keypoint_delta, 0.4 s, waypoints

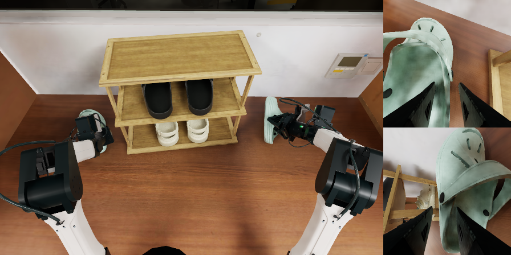R 327 697 540, -59 45 67, 54 84 -10, 42. L -374 751 517, -20 69 70, 93 -9 36, 42. Camera 786, 0 80 59, 100 0 0

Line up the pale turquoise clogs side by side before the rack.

R500500500522535495477463503 L501500500459504485537496515
